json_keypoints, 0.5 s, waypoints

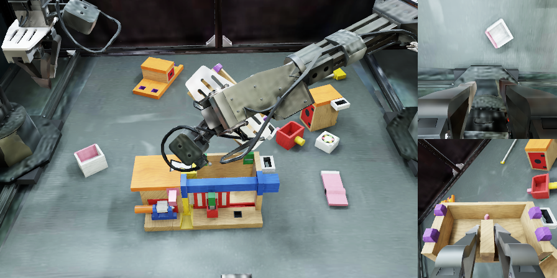R -36 -18 165, 79 -4 -61, -47 -69 -55, 16. L -5 318 211, 0 0 -100, -100 0 0, 26. Camera -562 8 586, 72 3 -70, 1 -100 -3
{"right": {"points": [-130.8, -13.6, 239.1, -27.9, -6.1, 175.3, -44.6, -30.8, 155.5]}, "left": {"points": [-4.9, 318.1, 331.0, -27.8, 317.8, 211.0, 17.9, 317.6, 211.0]}}

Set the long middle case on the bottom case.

{"right": {"points": [-241.7, -10.2, 247.6, -138.8, 7.4, 187.6, -140.0, -12.1, 183.1]}, "left": {"points": [-4.9, 317.8, 331.2, -27.7, 317.6, 211.2, 18.0, 317.5, 211.2]}}
